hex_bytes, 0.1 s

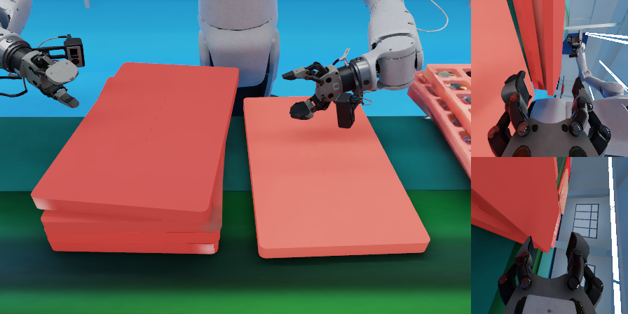R -335 422 708, 85 30 -44, 22 -95 -22, 70. L 118 462 759, -96 24 -15, -25 -97 4, 83. Camera 602, 0 64 76, 100 0 0

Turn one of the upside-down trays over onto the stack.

80D7DA7F082C85277E6C07E47DF86680E81E805529
